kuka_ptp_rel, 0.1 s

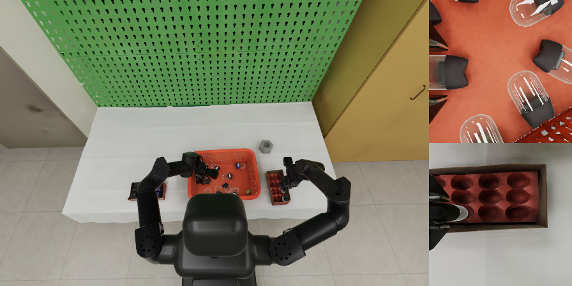R joints -98 -65 127 -87 -126 57 -26, 390 -415 111, 0 -1 -100, 5 -100 1, 24. L joints -84 18 -131 -70 34 11 -43, 474 84 22, -8 -17 -98, -90 44 0, 52. Camera -89 -21 1403, 53 3 -85, 1 -100 -2

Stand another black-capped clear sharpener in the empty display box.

R: PTP_REL {A1 0.40, A2 0.21, A3 0.07, A4 0.25, A5 0.32, A6 -0.36, A7 0.39}
R: GRIP(0.0)
L: PTP_REL {A1 0.59, A2 0.47, A3 1.12, A4 -0.06, A5 -0.88, A6 0.35, A7 -0.41}
L: GRIP(53.9)
